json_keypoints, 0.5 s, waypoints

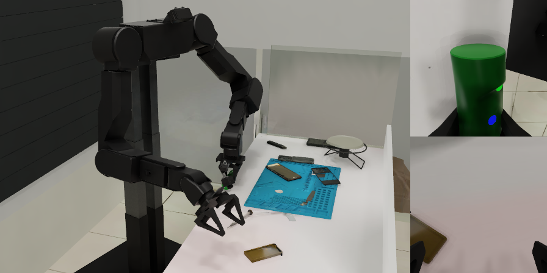R 607 -275 123, 84 -8 -53, 0 -99 15, 99. L 317 156 24, -2 1 -100, -95 -32 2, 32. Base. Camera 1217 -1218 797, -56 75 -34, 80 60 0
{"right": {"points": [506.0, -265.6, 186.6, 607.2, -216.2, 114.1, 607.7, -333.8, 132.2]}, "left": {"points": [320.0, 155.0, 143.5, 293.0, 147.7, 24.0, 342.0, 164.3, 23.1]}, "base": [0.0, 0.0, 0.000]}

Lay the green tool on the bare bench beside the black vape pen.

{"right": {"points": [506.0, -265.8, 186.7, 607.2, -216.5, 114.1, 607.6, -334.1, 132.3]}, "left": {"points": [327.2, 215.1, 165.6, 310.6, 205.7, 45.6, 343.2, 225.1, 45.6]}}
